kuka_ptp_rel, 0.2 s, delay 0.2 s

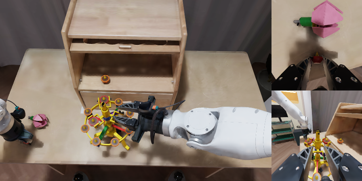R joints 32 -39 -63 -124 84 -22 5, 381 12 255, 33 89 -33, 94 -35 0, 31. L joints -17 -35 67 -80 -103 41 -14, 370 402 20, -4 -7 -100, -29 -95 8, 30. Camera 94 -45 861, 52 -1 -85, -1 -100 0

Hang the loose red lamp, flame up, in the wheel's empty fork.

L: PTP_REL {A1 -2.84, A2 1.26, A3 0.71, A4 -1.63, A5 1.28, A6 0.96, A7 -0.65}
L: GRIP(0.0)
